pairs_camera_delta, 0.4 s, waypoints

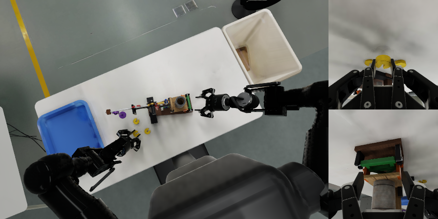R 170 -29 845, -60 2 80, -9 99 -9, 62. L -152 132 880, 32 -28 91, -77 -64 8, 34. Camera 926, 0 -12 -99

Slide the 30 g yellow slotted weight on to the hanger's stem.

R: position x=+0 y=+0 z=+0 rotation rx=-0.1 ry=-0.2 rz=+0.1 grip=+1 | L: position x=+0 y=-4 z=-35 rotation rx=+0.1 ry=-0.2 rz=+0.3 grip=-34
